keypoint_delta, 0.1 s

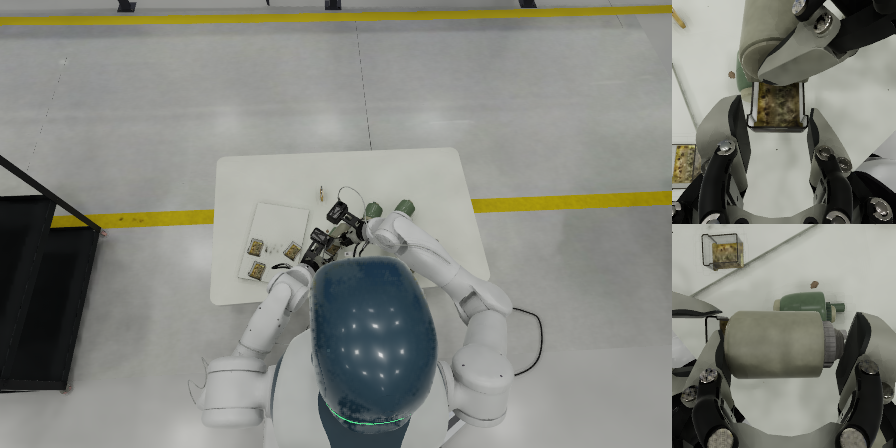R 36 1138 480, -57 76 30, 57 10 82, 86. L -2 1159 420, 46 56 68, 83 0 -56, 48. Camera 1298, 2 91 41, 100 -2 0

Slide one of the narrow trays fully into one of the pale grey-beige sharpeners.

R500500500523504534477496467 L502500502483500511516500489
